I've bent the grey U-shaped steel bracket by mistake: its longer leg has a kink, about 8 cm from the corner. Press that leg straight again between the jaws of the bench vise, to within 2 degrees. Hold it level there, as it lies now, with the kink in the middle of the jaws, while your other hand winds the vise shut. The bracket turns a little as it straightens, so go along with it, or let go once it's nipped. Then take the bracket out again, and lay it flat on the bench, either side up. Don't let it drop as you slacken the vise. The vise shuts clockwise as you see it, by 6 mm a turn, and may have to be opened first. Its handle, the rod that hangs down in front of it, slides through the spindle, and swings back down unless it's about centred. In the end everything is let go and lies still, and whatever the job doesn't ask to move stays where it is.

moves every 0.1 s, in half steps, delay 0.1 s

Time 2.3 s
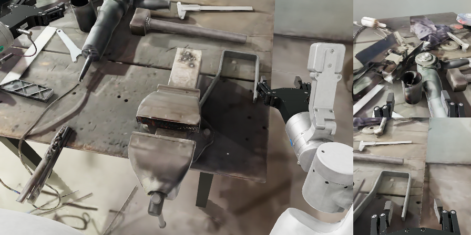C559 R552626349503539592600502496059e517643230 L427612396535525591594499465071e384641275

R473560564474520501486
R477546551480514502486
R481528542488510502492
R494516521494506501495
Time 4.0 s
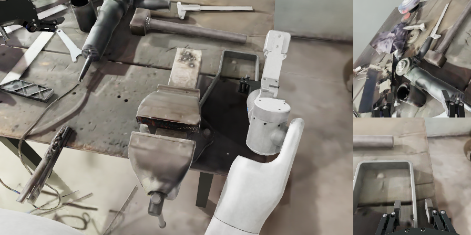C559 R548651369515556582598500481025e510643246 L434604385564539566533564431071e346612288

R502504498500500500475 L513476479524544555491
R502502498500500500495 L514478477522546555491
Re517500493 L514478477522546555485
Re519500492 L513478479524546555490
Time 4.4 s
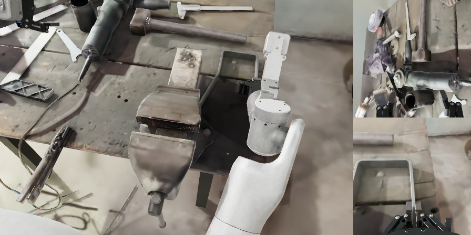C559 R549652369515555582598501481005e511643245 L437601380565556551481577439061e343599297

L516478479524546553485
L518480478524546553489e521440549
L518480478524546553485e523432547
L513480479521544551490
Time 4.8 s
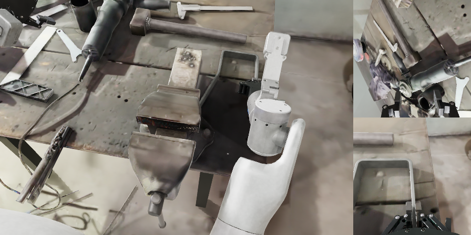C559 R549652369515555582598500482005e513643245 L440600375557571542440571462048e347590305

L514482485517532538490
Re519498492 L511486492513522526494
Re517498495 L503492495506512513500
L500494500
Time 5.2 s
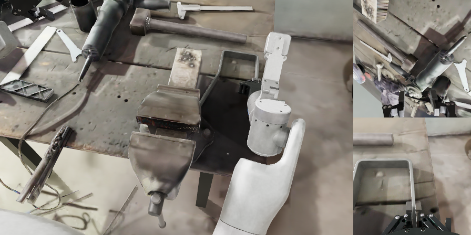C559 R549652369515555582598500481005e514643244 L442597372547579539419556484038e350580311

hold
hold
hold
R502486500 L505498495503508506500
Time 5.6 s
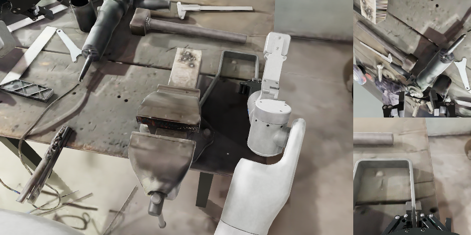C559 R549652368515555582598500481005e515643244 L442597372547580538418556485038e351577311

R504472499 L513496492506516513500
R508450501502496500496 L522492486512528522500e515444514
R511430504504490499496 L529488481516536530500
R517398505506482497496 L529484481518540533500
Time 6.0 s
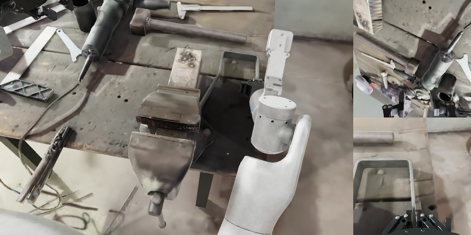C559 R549649367513558580599501484005e519642245 L445596370543583536411546501038e352572313

R523380504506476497496 L533486480518542533500
R514366501507466495496 L531486482518542533500
R503366495505458493496 L533486480518544533500e539434511
R496376487500452490496e677364478 L535486477518546529500
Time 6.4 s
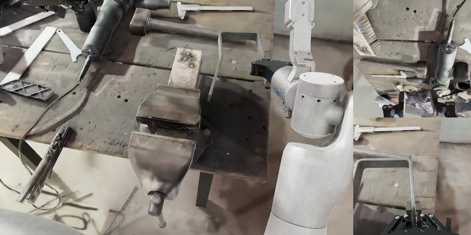C559 R546626367489556582599504511005e544629245 L452594365533588535409519537038e360559316

R495378485503450491496e640356487 L536486475516548523500
R478396480505448493496 L538488475513552518500
R463410476505448493496 L540488472510554512500e523470502
R437438465503446495496 L539488471505554507500e516478501
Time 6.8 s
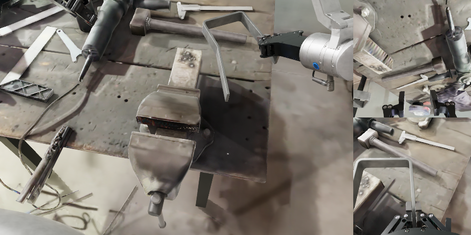C559 R539608362460557572588502548005e567607243 L460592359534589531429503570038e366552318

R421452459504446497496 L533490472505554505500
R408470454504446499496 L536492473502554502500
R400476451504446499496 L531490470503564504500e516390452
R402484451504450499496 L532492462501576506500e525416467
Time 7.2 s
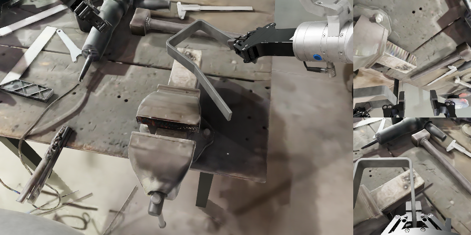C559 R523604353438557554566501575005e571598245 L467590355541588524447501585038e368545316

R404484454504454501496 L532494452499586508500e533438480
R408488454504460501496e502482522 L532496443500596510500e545440482
R411492455504462501496e504480520 L533496435500602512500e558440485
R437492465504472499496 L537504432501606516500e576444492
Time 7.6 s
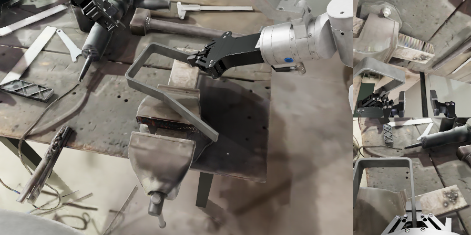C559 R504604343424556533540501592005e571596249 L475588352550586513473501596038e372537313

R455490476502480500496 L539512434501604518500e591454500
R473490487502490502496 L533520445502586520500e590468504
R487490496e508478497 L526522465501562518500e581482508
R496492499e509478494 L516512489501524508500
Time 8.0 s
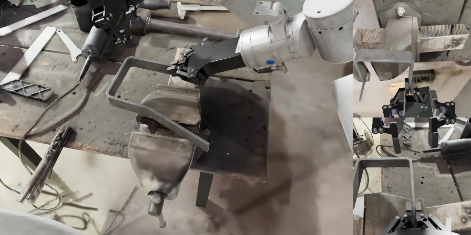C559 R496604339420555523529501596005e571594251 L483589342544589487528500596038e383531313

R504492501 L507502503
R500490500
R498490500
R498494498 L500504500
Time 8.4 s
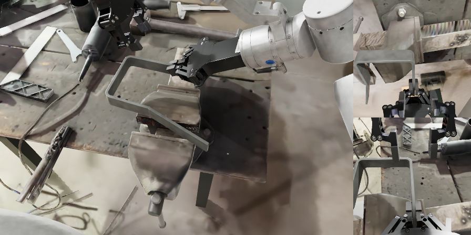C559 R497603339421556524530500596005e572593251 L484589343544589487529500596038e387530314

R498496500 L500504500
hold
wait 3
L505514495
L512530490
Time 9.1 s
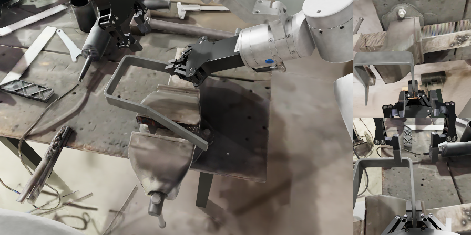C559 R497603339420556524529500596005e572592251 L484590343543589487529499596038e387531314

L516540485
L517542483
L514538485
L512532490
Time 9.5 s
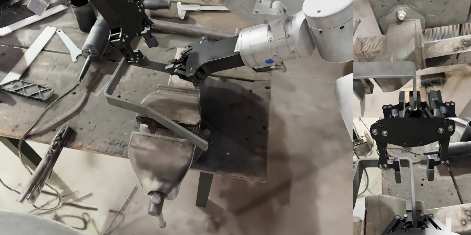C559 R497603339420556524529500596005e572592251 L487599341543589487529499596038e388534316

L509528492
L509526492
L505514495498502500462
L504504497498502500462
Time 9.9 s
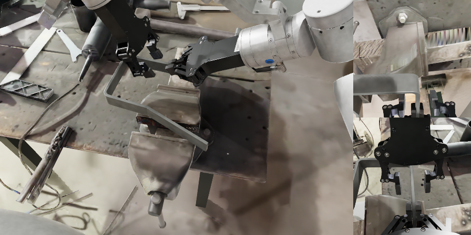C559 R497603339420556524529500596005e572592251 L489603340543589487530500596032e389536317

L502500500500500500473
L500500500500500500492
hold
hold
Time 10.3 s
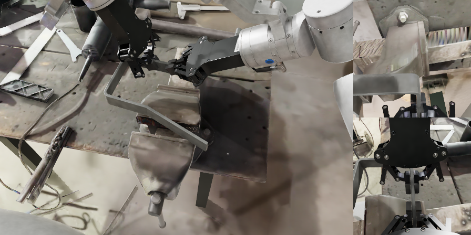C559 R497603339420556524529500596005e572592251 L489604340543589486530500595005e389536318

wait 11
R500500500500500500518
R500500500500500500518
R500500500500500500515
hold
hold
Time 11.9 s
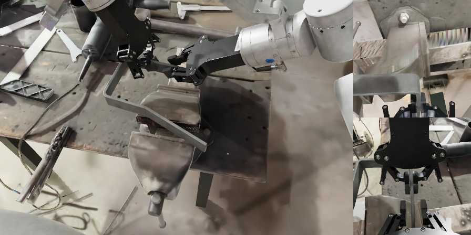C559 R497602339420555524529500596021e572592251 L489604339543589486530501595005e389536318

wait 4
R515488495
R531474490
R555458488500504502500
R568452484501506504500e519458458
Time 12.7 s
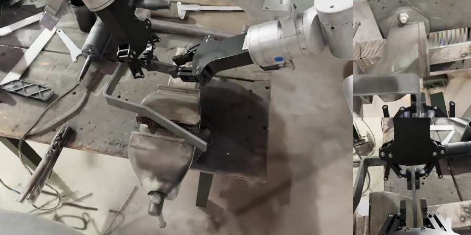C559 R501598336420555523529501596021e573589246 L489604340543589486530500595005e389536318

R584484481503514518495e521456415
R598516478504524532495
R615554471497532541490 L498504498500490500496
R624570465494534548493 L497506496500480500496
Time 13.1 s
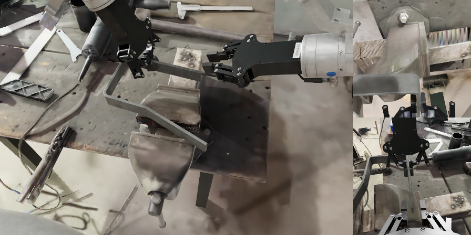C559 R515594333414537534537502593017e576582233 L489604340543589487529500596005e389536318

R629582460492536548492 L495510493500474500496
R627586459490536548495 L495512493500472500496
R597596442486532545500 L494514491500474500496
R571606430480530544500 L497514492500474498496
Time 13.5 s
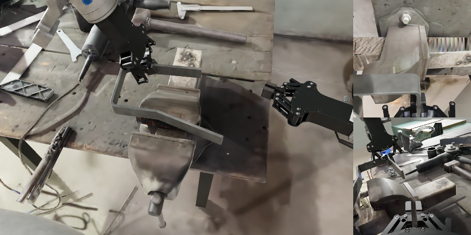C559 R541608325417502556555523580005e576569220 L488606339545589497508499600005e385538318

R523616415470522538495 L497520494498484498496e495492495
R485620405465514531495 L497524496e503482491
R458614402464508527500 L495524505
R452610403464508527500 L498524500
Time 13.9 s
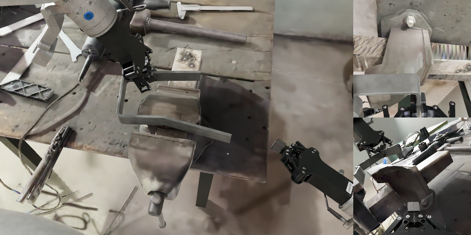C559 R542627310425496566556548567000e576568219 L488610338546589499501501600005e384538318

R450608403464508527500 L500524498
R448608404464508527500 L500526498e508494499
R440602407465512531500 L498516500e507488495
R431600409464514535500 L496506503
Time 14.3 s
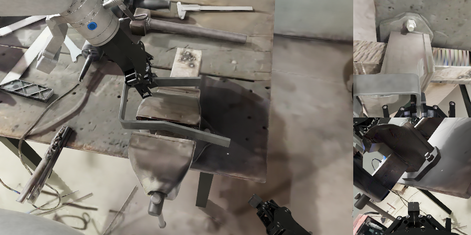C559 R532651289431499573548575546000e575575219 L488615338545589499501501600005e385538318

R413578424465522541500
R404558440467530545500
R395536458472534548500
R393522469474536547500e467578451
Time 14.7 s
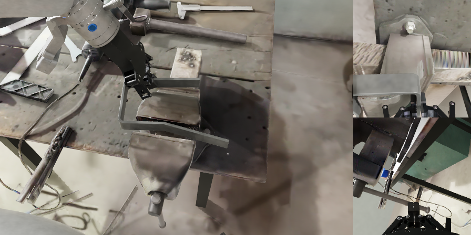C559 R517662279445499583532592523000e573586216 L488615338545589499501500600005e385537318

R396512476478536547500e459576440 Le505488493
R406514472477536543500 Le505486493
R427512479481526532500
R447504489488518523500
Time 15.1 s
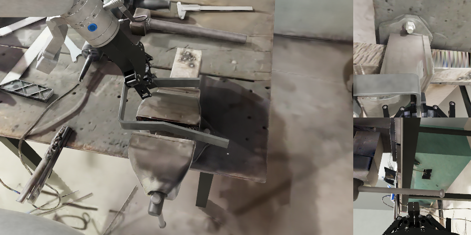C559 R499665275467499594507600504000e566600208 L488615338545589499501500600005e386536317

R475502494494508511500e476514466
R489500496e485504474
R501502496
hold
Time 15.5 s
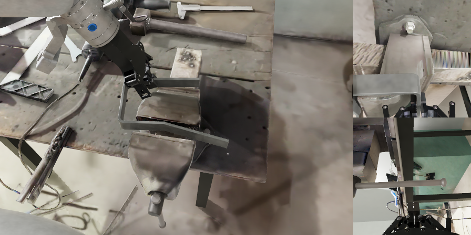C559 R494666274472500596501600500000e562603203 L488615338545589499501500600005e386536317

hold
hold
R497518509
R495536515498500498500
R491566530493500497500
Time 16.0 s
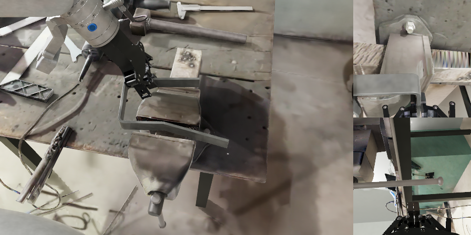C559 R494668274472501596500600499000e561605202 L488615338545589499501500600005e386536317

R487588539491500497500e457552485
R487580549493500497500e453552488
R490566548493504497500
R489534553
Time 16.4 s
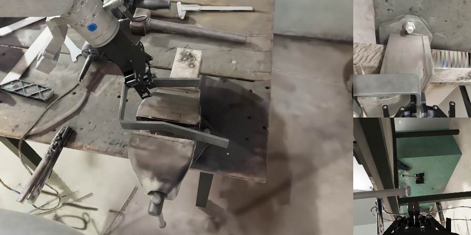C559 R491685282472509596502600491000e554614202 L488615338545589499501500600005e386536317

R491510563
R496488545
R499476527
R500466510
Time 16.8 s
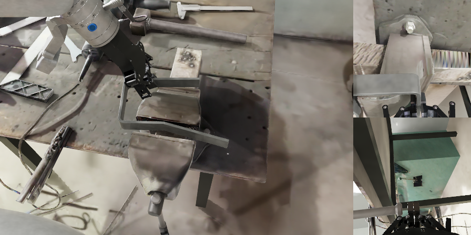C559 R489686290473509596502600491000e553617204 L488615338545589499501500600005e386536317

R503460504
R502444502
R500436502
R500432502
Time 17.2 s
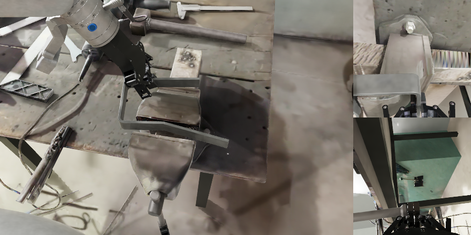C559 R490678291473510596502600491000e556613204 L488615338545589499501500600005e386536317

R500432502
R500438502e519462492
R500446502e517466491
R500466500
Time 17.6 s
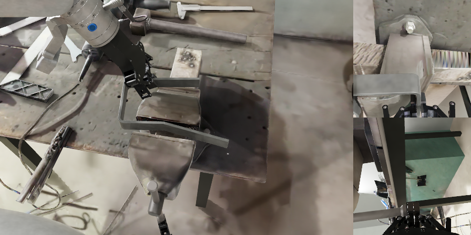C559 R489667291472510596502600491000e561606203 L488615338545589499501500600005e386536317

R500484500
R500494500
R500494502
R500494502
R500494502
R500494502
R500494502
R500496502
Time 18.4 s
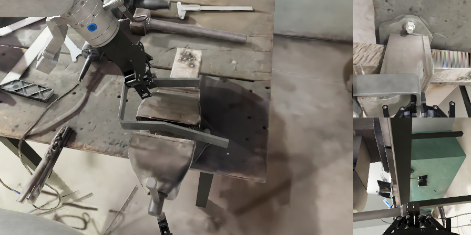C559 R490664291472509596503600491000e562605203 L488615338545589499501500600005e386536317

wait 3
R496518499
R493536495
R472530501499500506500
R452514505500500512500
